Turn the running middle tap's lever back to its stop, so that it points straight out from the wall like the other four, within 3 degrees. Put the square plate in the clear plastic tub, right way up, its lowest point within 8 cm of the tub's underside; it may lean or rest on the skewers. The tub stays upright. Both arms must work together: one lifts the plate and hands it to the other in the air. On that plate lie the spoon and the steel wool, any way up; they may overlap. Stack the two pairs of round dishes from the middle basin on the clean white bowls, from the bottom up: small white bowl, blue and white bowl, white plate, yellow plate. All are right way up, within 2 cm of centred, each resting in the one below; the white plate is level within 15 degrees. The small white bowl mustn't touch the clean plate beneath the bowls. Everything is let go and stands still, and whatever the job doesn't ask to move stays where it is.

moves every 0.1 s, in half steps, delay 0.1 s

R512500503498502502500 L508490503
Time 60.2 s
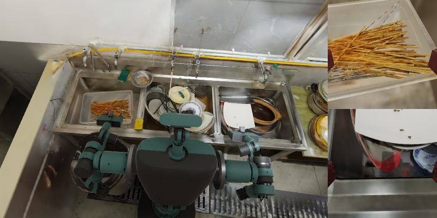C563 R628806364505582558600500491086e636802275 L419812402505562578600504491086e404804283

R527502508496504504500 L513470509
R555504518491508515487e566482523 L529446518506500498500
R578504524488514525486e589472534 L544426525508502497500
R596500527481522536483 L561404534510502497494
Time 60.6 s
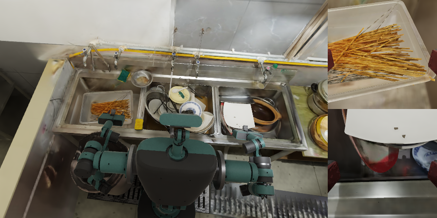C563 R635807366500585553599507488077e642800279 L424807403505563578599504490086e407805290

R594502527471528548488 L571390537510502497494
R586498526472530552488 L577384540512502495494
R576496525472530552491e555462568 L579386542512502495495
R572498523472528550491e557456560 L583386542512502495494
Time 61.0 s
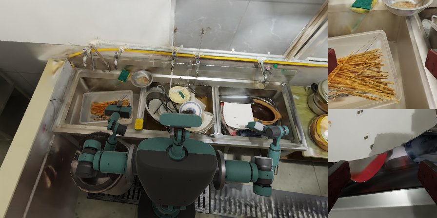C563 R652808372479590537588535466058e654795294 L439787410507558581599504489079e421806313

R576496523473528548494 L585388542512502495495
R564498521479524540500 L587392544512502495494
R553498518482518531500 L591396543512502495495
R541506515486514527500 L593398543512504495494
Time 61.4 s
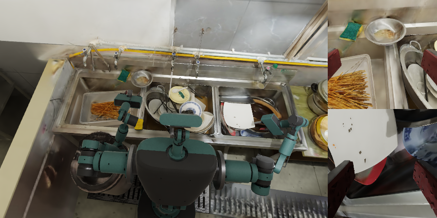C563 R666808376457586527566551445052e663786305 L458767419509553584599503487072e438797335

R537510517488514525500e535462515 L595400543510504495495
R517516515491510515500e526476500 L597406543510504495495
R501522510494506506500 L601408543512504495500
R494516506 L604414545512504495495
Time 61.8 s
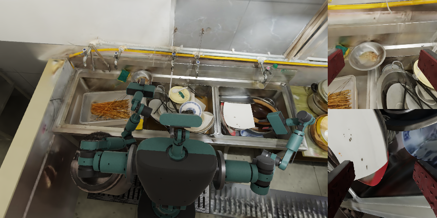C563 R672810379447582524555554437052e669780308 L478748428512547587599503485066e452783348

R498504502 L606418546512504495500
Re511494487 L606428546512504495500
Re515492483 L606436544512504493500
R504502500 L593450541510504495500
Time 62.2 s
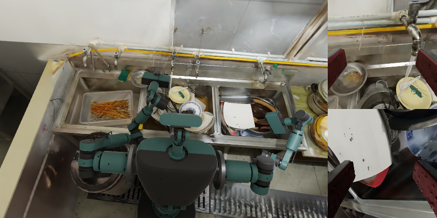C563 R671811380446581524555555437052e669780308 L501735438515541590598502483062e463771353

R504502500 L583460538510504495500
L569474543508504495500e534464498
L560482550506504498500e532464496
Re513490485 L535492542
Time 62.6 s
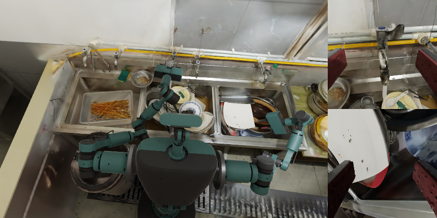C563 R671811380447581524554554436052e670779307 L518730447518536592598502480062e469763354

Re515490485 L516494529
L505494514
L500490504
L500490500
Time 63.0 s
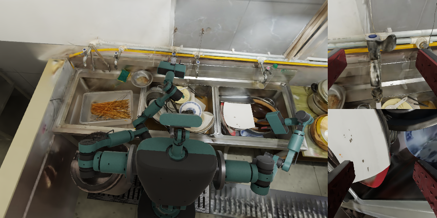C563 R671811380447581524554555436052e671778306 L521731452518535592598502480062e470760355

L502490498
L502490498
L500490500
L500494500
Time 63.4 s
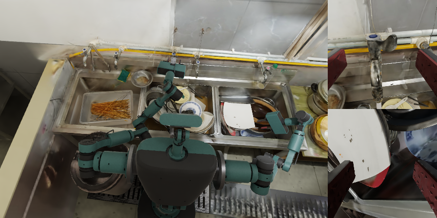C563 R671811380446581524554555436052e671778306 L521731453518535592598502480062e470760355

L500496500
hold
R494508502 L503500510
R488518505 L506506522
R477538510 L509510537
R465554515 L512512549e506484504
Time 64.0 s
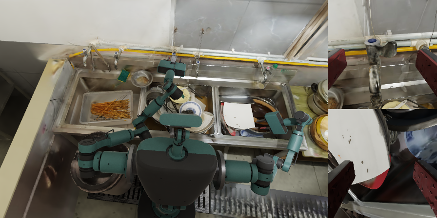C563 R670814380446581524553555436052e670779305 L522730456519535592598501479062e470759356

R467552512 L501508542502502500500e504490500
R471544510e489514491 L492506529
R480530507e495506490 L479504516500510498500
R488518505 L472500504500516500500
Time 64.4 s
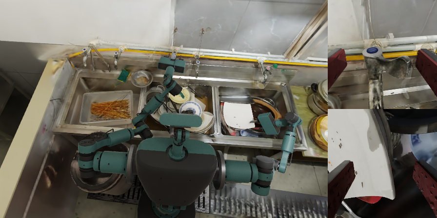C563 R664824383447581524554554436052e667783304 L522732463521534592597501477062e470757357

R494508502500502500482 L472500500500518500500
R498504500500500500482 L478500500500518500500e488518497
R498502500500500500475 L474500502500516498500e490514497
R498500502500500500481 L472502504500514498500
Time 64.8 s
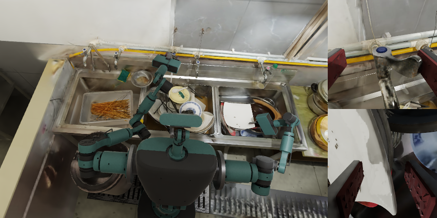C563 R662825383447581524553554435030e666784303 L518732463534534588593501463062e465761358

R500500500500500500475 L474502506500508500500
R500500500500500500481 L476502506
R500500502500500500484 L486500503
R500502500500500500485e508496493 L492500503
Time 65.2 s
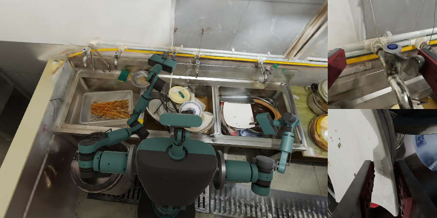C563 R662825384446580525554556437016e666784304 L514732464540534585591499458063e463763359

R500502500500502500485e508494493 L505498492
L517496483
L505488464e528504476
L492482446e530510470
